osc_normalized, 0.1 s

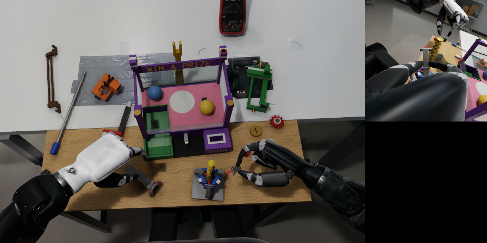R 342 -110 169, -20 94 -28, 92 28 27, 9, tips -6 93 166, -6 130 175, -16 97 119, -34 98 119, -51 98 109. L 358 100 148, 6 -54 -84, 73 -55 41, 33, tips -14 91 170, -15 149 177, 1 103 122, 22 107 121, 38 110 118. Camera 149 -7 872, 40 1 -92, -3 -100 -3

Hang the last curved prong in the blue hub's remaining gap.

[0.047, 0.008, -0.125, -0.168, 0.107, 0.039, 1.00, 0.000, 0.000, 0.000, 0.000, 0.000, 0.000, 0.000, 0.000, 0.000, 0.000, 0.000, 0.000, 0.000, 0.000, 0.000, 0.020, 0.043, -0.093, 0.102, 0.119, -0.008, 0.18, 0.000, 0.000, 0.000, 0.000, 0.000, 0.000, 0.000, 0.000, 0.000, 0.000, 0.000, 0.000, 0.000, 0.000, 0.000]
